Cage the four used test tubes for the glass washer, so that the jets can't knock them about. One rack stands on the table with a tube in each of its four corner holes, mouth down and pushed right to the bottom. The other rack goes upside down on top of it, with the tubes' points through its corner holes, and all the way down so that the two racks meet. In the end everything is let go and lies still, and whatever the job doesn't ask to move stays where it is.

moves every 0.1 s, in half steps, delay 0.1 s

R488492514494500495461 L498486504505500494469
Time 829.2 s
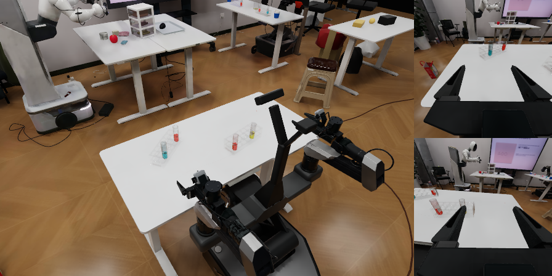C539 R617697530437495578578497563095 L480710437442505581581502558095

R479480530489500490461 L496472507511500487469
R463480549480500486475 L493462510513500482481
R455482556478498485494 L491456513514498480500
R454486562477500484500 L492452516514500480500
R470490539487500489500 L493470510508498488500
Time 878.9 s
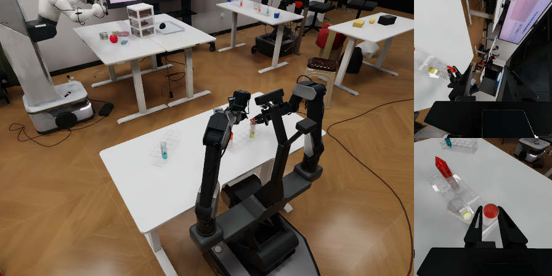C539 R563726560410544501502502600028 L530680535489531595480406528064

R501508498
R501508498
R501506498
R501506498
R501506498
R501506498
R501506498499500497514
R501506498499500497512
R501506498499500497511
R498490504
R498486504
R499488502
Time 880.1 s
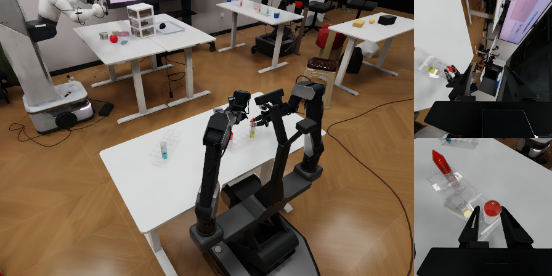C539 R563729559411546500502504600039 L530680535489531595480406528064

R506486501
R513486502
R530472502
R544460501499504502500
R548460488500516500516
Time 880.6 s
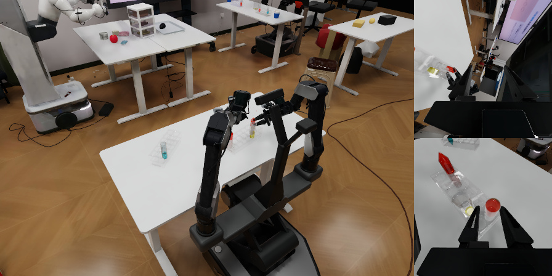C539 R568724558411546500501504600039 L530680535489531595480406528064

R545472476501526498516
R539488457500534496509
R531494451498538495500
R520496445498536495500
R514496449500536496500
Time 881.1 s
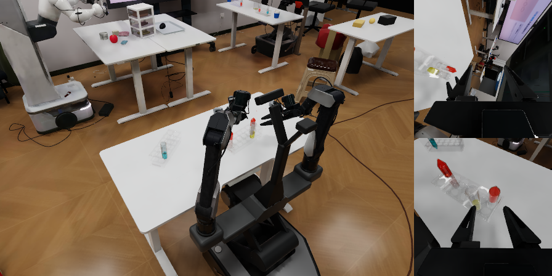C539 R577721551418550526533504594055 L530680535489531595480406528064

R503496453499534497500
R495496455499532497500
R488496461500532496500
R481498462498532495500
R471500468498532495500
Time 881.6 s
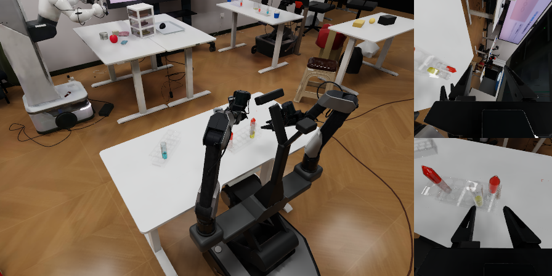C539 R578721544436554554565502576055 L530680535489531595480406528064

R461496474498528495500
R471502481498514495500
R475500488499510497500
R482500496499516497500
R478500496498514495500
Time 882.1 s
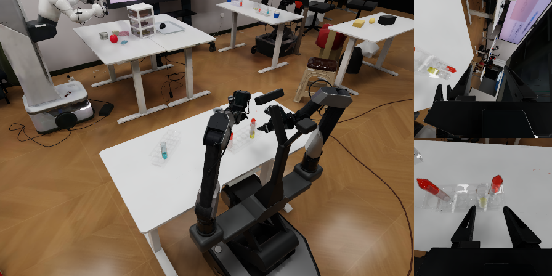C539 R572720541448556565579501561055 L530680535489531595480406528064

R479502497498512495500
R481500497499512497500
R483502498499512497500
R483500498499510497500
R487500498
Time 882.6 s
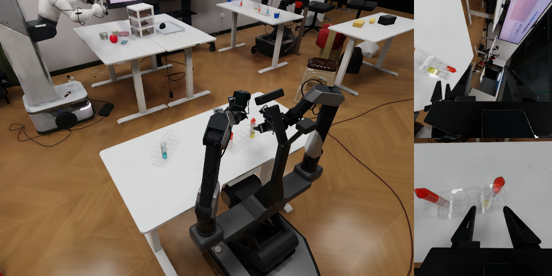C539 R569720541457558570585500552055 L530680535489531595480406528064

R494500499
hold
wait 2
R493508510
R488516521
R488520525
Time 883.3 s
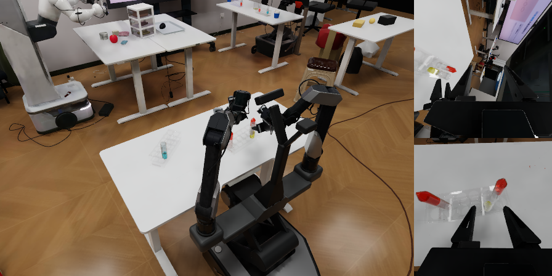C539 R566721542457557570585501552055 L530680535489531595480406528064

R491522522
R493518519
R495516515
R497514514
R496512513
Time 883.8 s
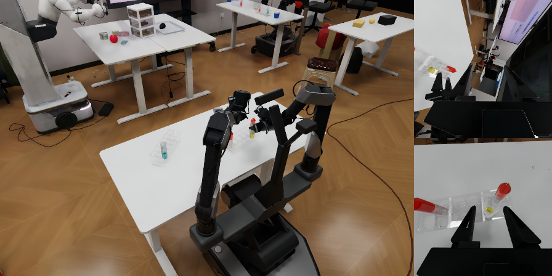C539 R564724547457557570586500552055 L530680535489531595480406528064

R496512513
R495512511
R498510508
R500508504500500500460
R503504504500500500460
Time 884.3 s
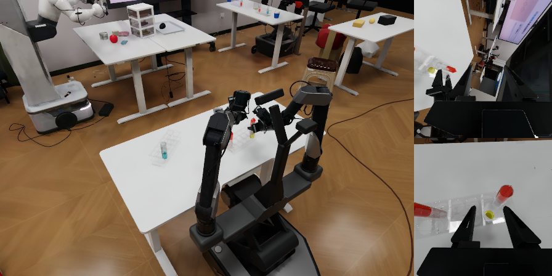C539 R563725549457557570586501552042 L530680535489531595480406528064

R504504502499500497460
R502504501499500497471
R502504501498500499471
R502502501500500500471
hold
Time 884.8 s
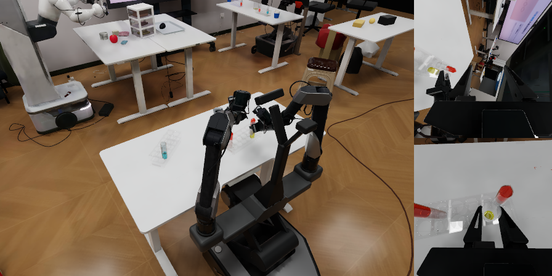C539 R563726549457557570586501552029 L530680535489531595480406528064

hold
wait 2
R503486499 L510504521
R503472499 L523506540
R500444500 L529512550
R493418501 L531514551
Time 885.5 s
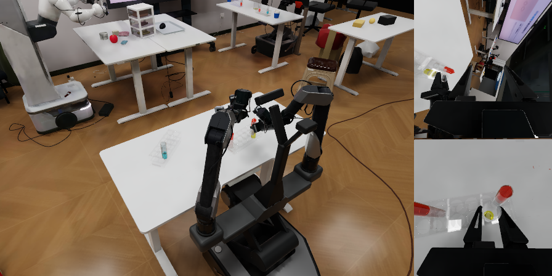C539 R564724548460560569585497552029 L533681541490531595481406528064

R490432502503500508490 L518508531
R490432502503500508490 L507502512
R492426498499500506490
R483428503494504517490 L500494500
R478444505489506528490
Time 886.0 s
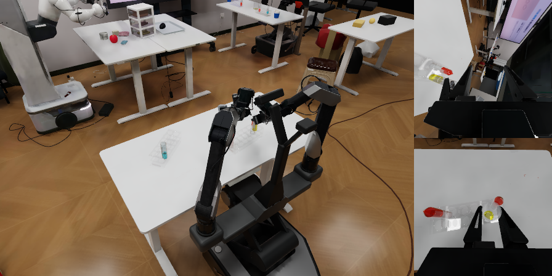C539 R563709549458559569586501551029 L536682545490531594481406529064

R474472507484508532490 L498496499
R474484512481510535490
R472486515480508537490
R474486516480508537490
R476486517480510537490
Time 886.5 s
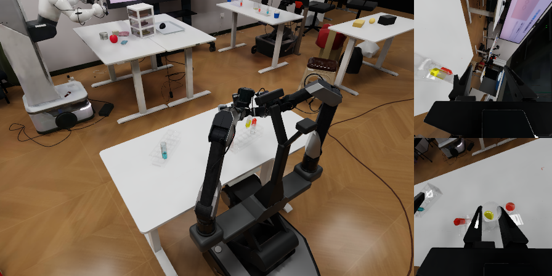C539 R557705551446557562584534542029 L536682545490531595481406529064

R475486514481508535490
R477484515481508535490
R476480517478506536490
R478478518478506536490
R480476519481506535490
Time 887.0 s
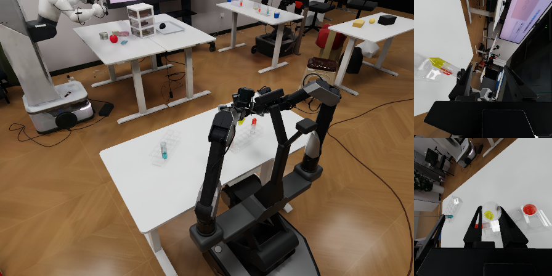C539 R551703554433551554571565527029 L536682545490531595481406529064

R481474520481504535490
R483472521480504537490
R486468520480504537490
R487468518479502534490
R489466519479500534490
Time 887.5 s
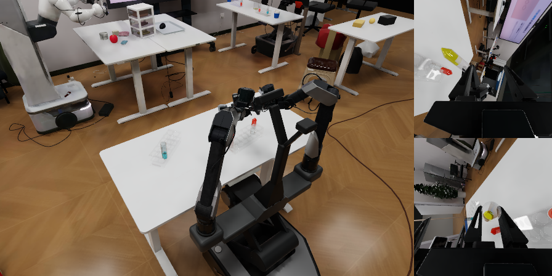C539 R547698557421540546549586510029 L536682545490531595481406529064

R489464522480500537490
R494462522480500537490 L499502506
R497462519479498534490 L498504513
R499466515484496528490 L498508521
R501470512490498520490 L501516525
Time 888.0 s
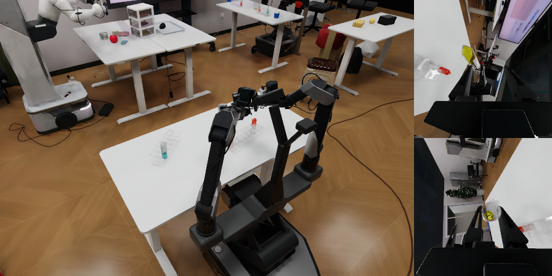C539 R545690561411524538523597493029 L536681546490530595480406527064

R502478510493498514490 L498520526
R501480507496498513490 L498516521
R501480507496498513490 L497514519
R499486502497498510490 L499512515
R501484503498500508490 L499514515
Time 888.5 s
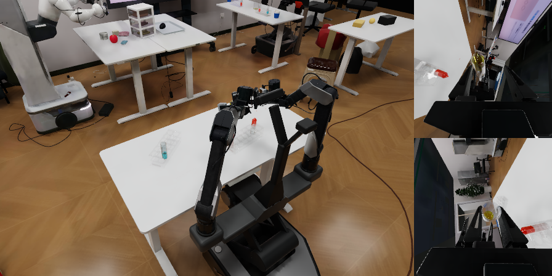C539 R546687562408518535515598488029 L535683551490530595479406527064

R501484503496498509490 L499514515
R501482503497498510490 L499514515
R500486504499500506490 L500512509
R499490502 L500510504
R498492499 L501508503
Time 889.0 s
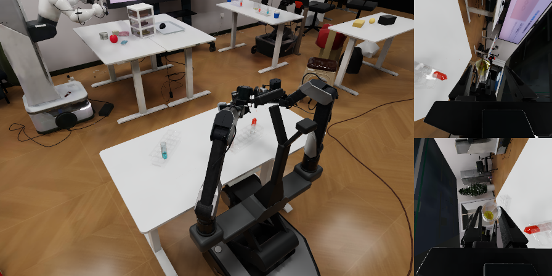C539 R546686563407516534511598485029 L535683553490530595479406527064

R498492499 L501508503
R498490499 L501508503
R498492499 L499506502
R500494500
R500494500
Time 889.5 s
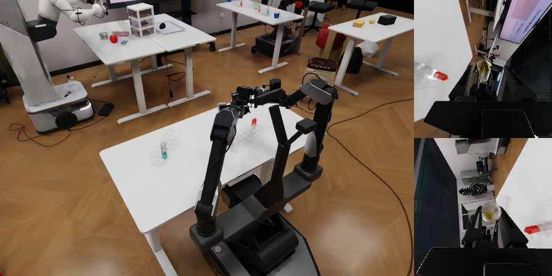C539 R546686563407516534511598485029 L535684553490531595480406528064

hold
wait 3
L500506504
L500510509
L499512511
L499510511
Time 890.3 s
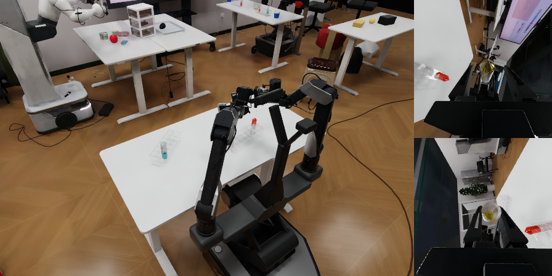C539 R546686563407515534511598485029 L535686554490532594480406529064

L498506508
L499504506503500499460
L499500502503500499460
L500500500502500501460
L500498500500500500469
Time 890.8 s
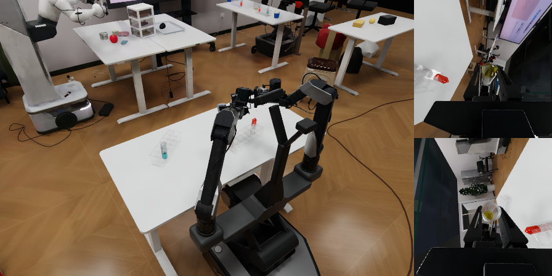C539 R546686563407515534511598485029 L535687555490530595480406528028

L500498500500500500473
L500500500500500500473
L500500500500500500473
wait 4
R500500500500500500535
R500500500500500500535
R500502500500500500530
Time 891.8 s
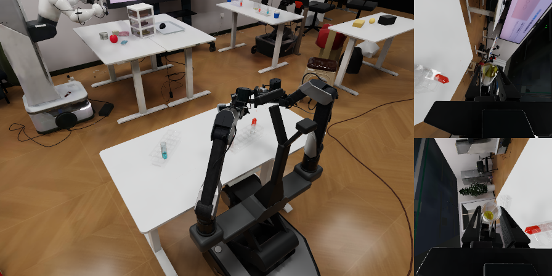C539 R546686563407515534511598485054 L535687555490530595480406528028

R500502500500500500510
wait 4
R508498497
R519498494
R544492484 L500504496497500505490
R563490475 L501508489496500509490
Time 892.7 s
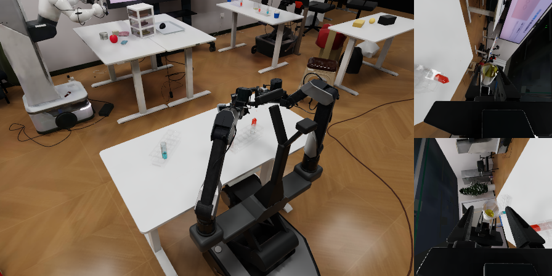C539 R549685561407515533510598485063 L535687555490531595481406529028

R544480466503498488500 L501516476489502519490
R513476460504496478500 L500524464483504530490
R479464452507492472500 L503520457481506533490
R460462445506490470500 L505520458481506533490
R457462448505488471500 L504520460481508533490
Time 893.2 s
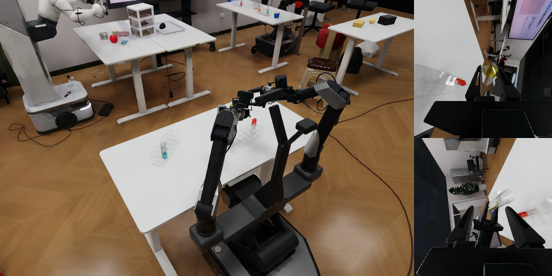C539 R551681552411533531530594487063 L534694548484541590505410542028

R459468453505488476500 L506522461481508533490
R473484473503494484500 L503520462481508533490
R484494488501496494500 L504518464481510533490
R495498497 L502514468480510532490
L504514469480510532490
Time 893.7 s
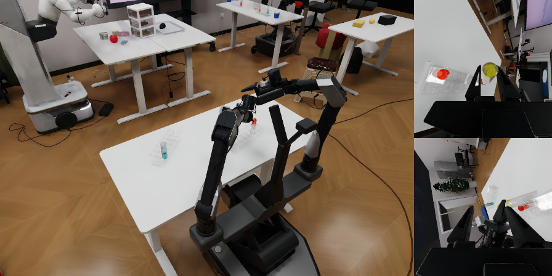C539 R546677546413542528541591491063 L534701539477552582534425557028

L505512471481510533490
L506514474481512533490
L507514477481512533490
L506514478480512532490
L507514481481512531490
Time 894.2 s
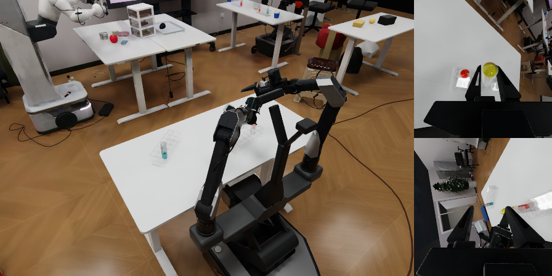C539 R546677546413542527541591491063 L534705533469558575559450563028

L506512483481512531490
L505510485480514532490
L506510487480514532490
L505504494489508519490
L505504494489508519490
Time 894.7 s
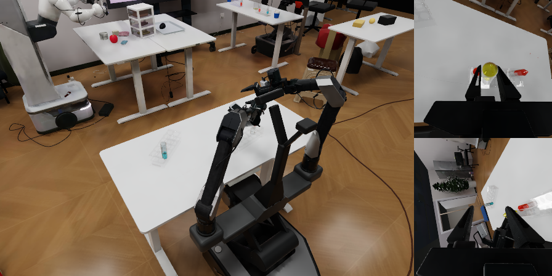C539 R546677546414542527541591491063 L535708530462562569575476562028

L504504493484512528490
L507504495481516531490
L509506495481516531490
L507502499481514531490
L507502499480516532490
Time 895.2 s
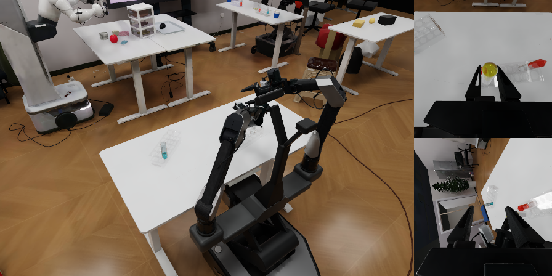C539 R546677546414542527541591491063 L535709528455562564584507553028

L508502502483512525490
L508500502489508519490
L505498503496506509490
L504498502
L502496501
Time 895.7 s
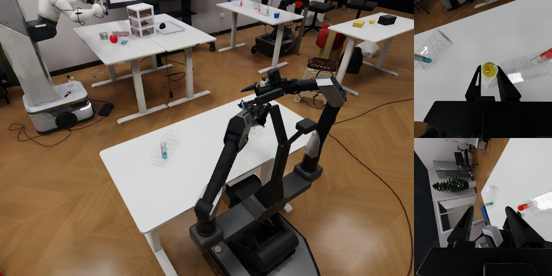C539 R546677546414542527541591491063 L536710529450562561586523546028

L502492501
L502492501
L500494500
L501494498
L502494501
L502498501
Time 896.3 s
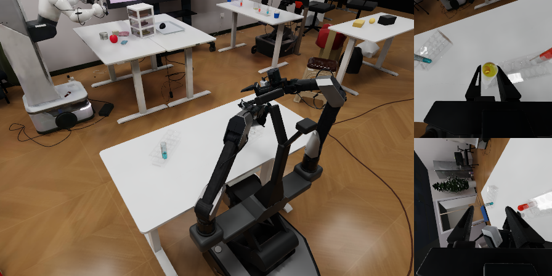C539 R546677546414542527541591491063 L536709529451562562586522546028

hold
L501504498
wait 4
L501506498
L503512499499500502490
L504510500
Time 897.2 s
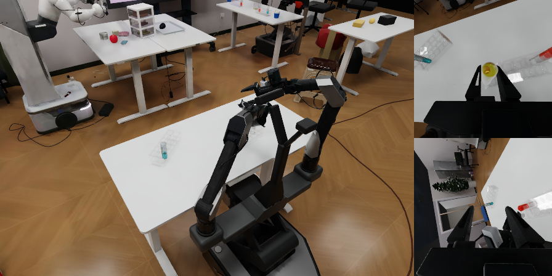C539 R546677546414542527541591491063 L537710528451562561586523545028

L504510500
L504514500498500499490
L504512500
L504512500498502499490
L505514498
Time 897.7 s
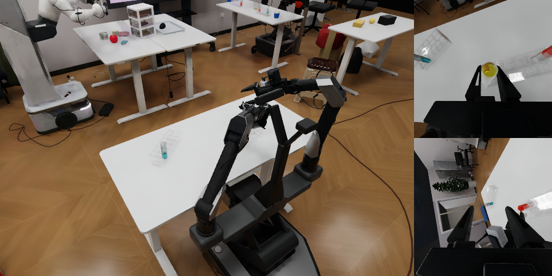C539 R546677546414542527541591491063 L537712528451562561586524545028

L505514498
L507508504
L505510507
L505508504506502496490
L502506501512500495490
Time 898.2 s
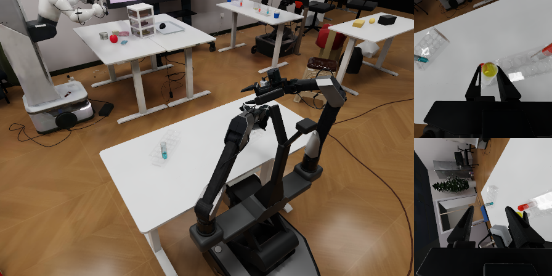C539 R546677546414542527541591491063 L539715529452561562587523545028

L495500491516500495490
L495498487520500492490
L497496487514500494490
L496494489513500495490
L495496491516500495490
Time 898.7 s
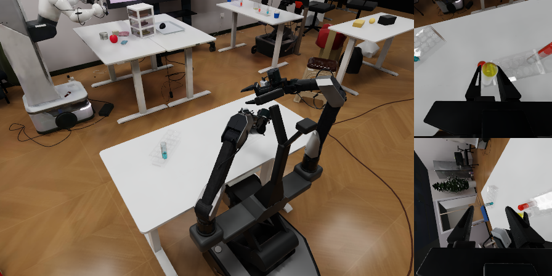C539 R546677546414542527541591491063 L538716527454556569587513547028

L495498487517500493490
L495498487514500494490
L495502491508500497490
L497506496
L498506499
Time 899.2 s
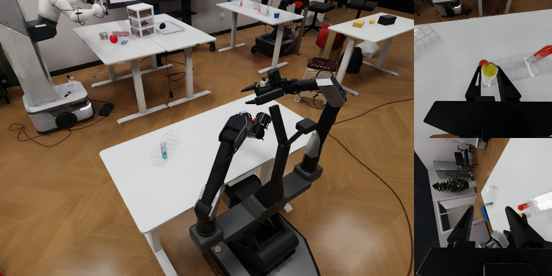C539 R546677546414542527541591491063 L537717525456551574588506548028

L498508499498500499490
L499512502494500499490
L499512502494500499490
L499516502491500500490
L498518504492500498490
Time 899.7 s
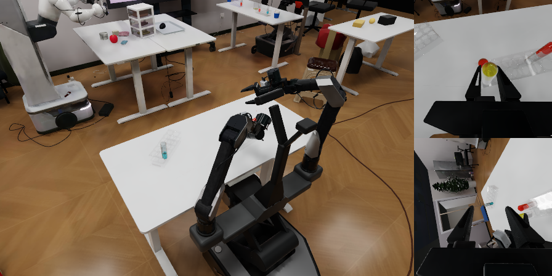C539 R546677546414542527541591491063 L538719525457553573588508547028

L498516504492500498490
L496516503494498499490
L496516503494498499490
L498516504
L496514503501500498490
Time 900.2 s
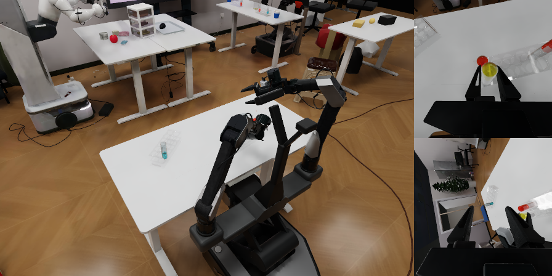C539 R546677546414542527541591491063 L538722525457557570588510546028

L498512499505500498490
L497510496510500498490
L498510495512500499490
L497510492510500498490
L497510492509500500490
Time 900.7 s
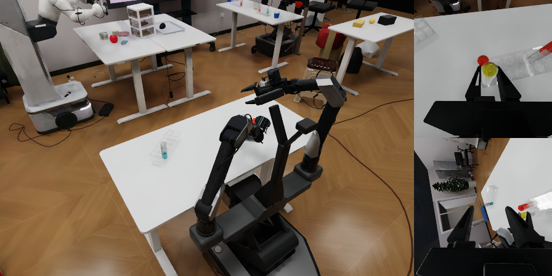C539 R546677546414542527541591491063 L537722525458551575588503548028

L497510492511500501490
L496512494511500501490
L496510494509500500490
L498504495512500499490
L499508497504500500490
